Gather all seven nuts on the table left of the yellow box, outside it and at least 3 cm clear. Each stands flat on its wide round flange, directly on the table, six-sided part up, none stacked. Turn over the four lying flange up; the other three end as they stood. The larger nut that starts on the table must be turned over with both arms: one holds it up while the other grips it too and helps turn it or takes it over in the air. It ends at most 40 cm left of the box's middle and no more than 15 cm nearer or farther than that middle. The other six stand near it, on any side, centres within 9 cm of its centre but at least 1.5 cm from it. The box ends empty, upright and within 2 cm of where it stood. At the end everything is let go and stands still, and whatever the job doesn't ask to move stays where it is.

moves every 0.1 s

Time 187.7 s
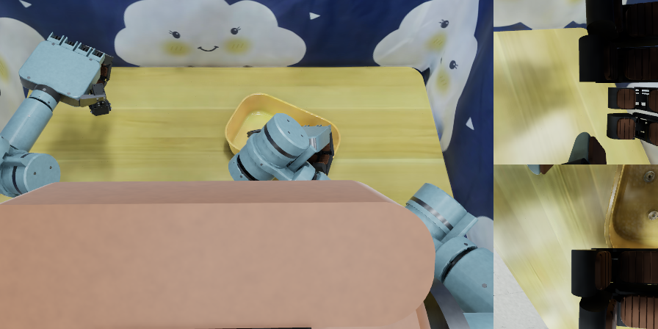C564 R523695338503577436423460449142e554647286 L425669372484599502490496599019e403577315

R502500502
R501501502
R501500502
R501500502
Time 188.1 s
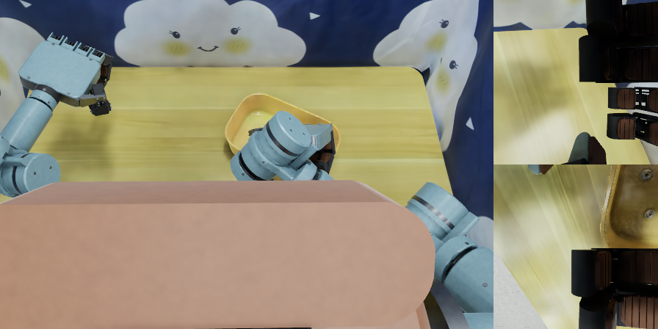C564 R524695339503576436423460449142e554647287 L425669372484599502490496599019e403577315

R501500502
R502500502
R502500502
R501500503
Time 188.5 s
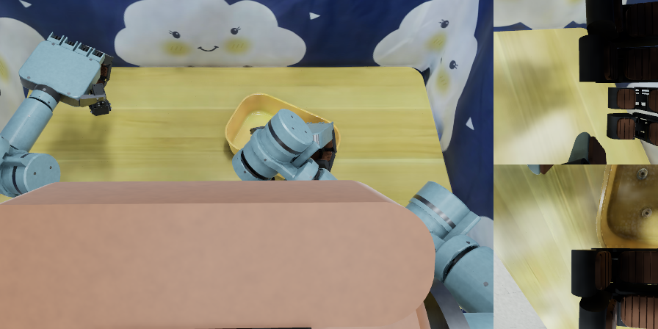C564 R525695340503576436423460449142e555647287 L425669372484599502490496599019e403577315

hold
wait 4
R500498500
R500496500
R500495500
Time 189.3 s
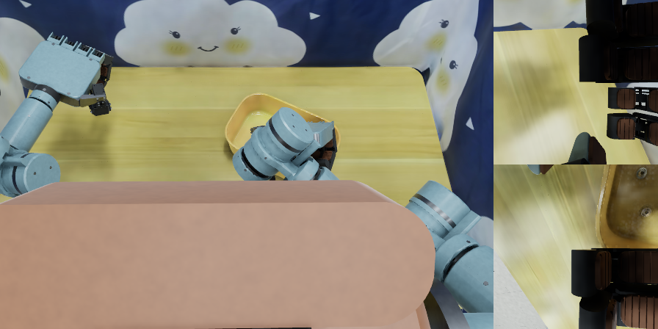C564 R525694340503576435423460450142e555647287 L425669372484599502490496599019e403577315

R500493500
R500480500504499499479
R500467501508498497479
R499479497513496496479
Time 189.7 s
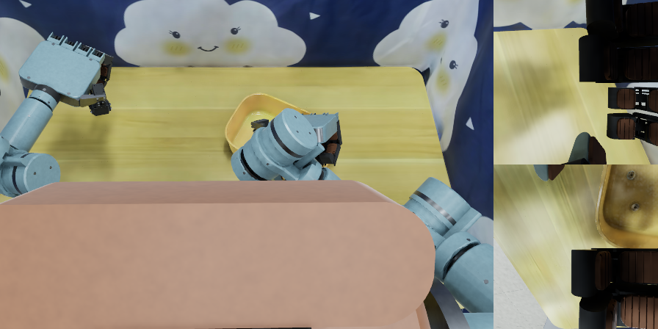C564 R525685340507582442423467445114e555647288 L425669372484599502490496599019e403577315

R498494493516495496483
R501492502515494496460
R504485514515493496460
R503492515511495497472
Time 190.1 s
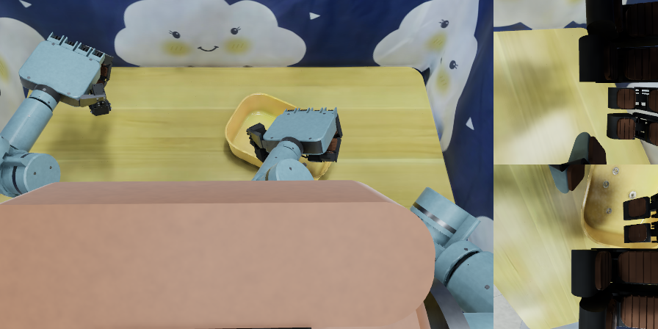C564 R525680343516592463428485432051e559652285 L425669372484599502490496599019e403577315

R502501514506497497479
R503503513505498497500
R503503513505498498500e502505495
R502503513504498498500e502505494
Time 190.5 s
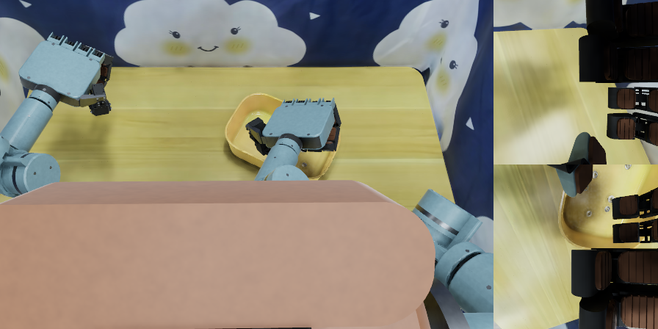C564 R526681349520594472430494429037e561653285 L425669372484599502490496599019e403577315

R502504512504498498500
R502502508503499498500
R502503507503499498484
R501505511504498498484
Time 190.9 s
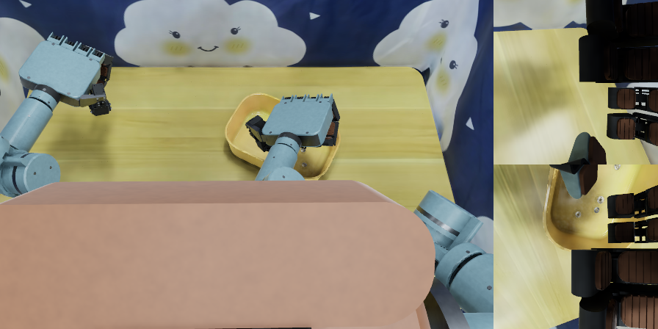C564 R526682353523595478432500427023e562654284 L425669372484599502490496599019e403577315

R502506512504498497500
R502505512505498497500e500505492
R502505512505498498500e500506490
R502507510504498498500
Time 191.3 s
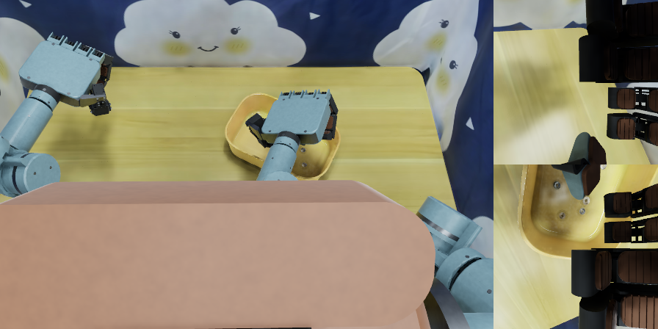C564 R527685359527595486434508425020e562655283 L425669372484599502490496599019e403577315

R502504508503499498500
R502507506502499498500
R501511506503498498500
R501512507503499498500e496504489
